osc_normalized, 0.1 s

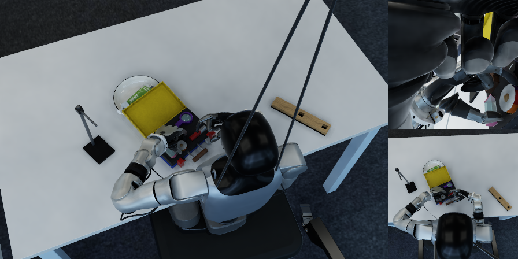R 210 20 144, -59 80 15, 81 58 7, 48, tips -38 65 133, -36 127 131, -32 75 77, -47 78 73, -57 80 60. L 248 92 47, -31 -44 -84, 83 -56 -2, 42, tips 11 70 134, 9 126 131, 14 82 77, 29 84 75, 42 84 66. Camera -418 243 1305, 49 -14 -86, -28 -96 0

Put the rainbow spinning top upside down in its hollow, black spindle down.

[0.000, 0.000, 0.000, 0.000, 0.000, 0.000, -0.14, 0.000, 0.000, 0.000, 0.000, 0.000, 0.000, 0.000, 0.000, 0.000, 0.000, 0.000, 0.000, 0.000, 0.000, 0.000, 0.006, 0.002, 0.015, -0.006, -0.004, 0.007, -0.10, 0.000, 0.000, 0.000, 0.000, 0.000, 0.000, 0.000, 0.000, 0.000, 0.000, 0.000, 0.000, 0.000, 0.000, 0.000]
